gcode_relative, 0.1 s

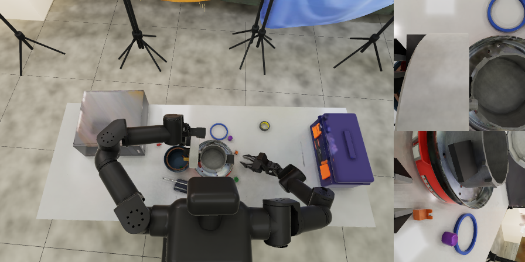R 362 -231 45, 40 76 -51, 88 -47 -2, 33. L 408 125 212, 1 -5 -100, -100 4 -1, 14. Camera -19 35 1404, 38 1 -92, 3 -100 0

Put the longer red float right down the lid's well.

T1 G91 G1 X4.9 Y-1.3 Z-1.5 A1.1 B-0.8 C0.6 S34.0
T2 G91 G1 X0.0 Y0.0 Z0.0 A0.0 B0.0 C0.0 S0.0
